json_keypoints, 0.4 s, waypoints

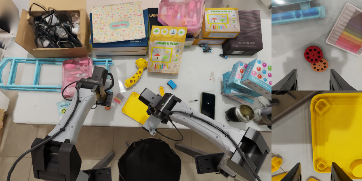R 260 -48 63, -2 -1 -100, 62 78 -2, 37. L 356 206 57, -1 0 -100, -28 -96 0, 40. Camera 202 65 789, 25 -3 -97, -12 -99 0
{"right": {"points": [262.6, -47.2, 182.7, 242.6, -70.3, 63.2, 277.8, -25.8, 62.2]}, "left": {"points": [357.8, 205.6, 177.3, 348.0, 176.9, 57.4, 364.9, 234.9, 57.3]}}

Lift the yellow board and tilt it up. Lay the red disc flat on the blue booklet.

{"right": {"points": [257.5, -54.2, 157.7, 239.9, -75.6, 38.2, 270.8, -35.8, 37.2]}, "left": {"points": [349.4, 208.1, 149.9, 337.5, 173.1, 29.7, 358.6, 245.1, 30.1]}}
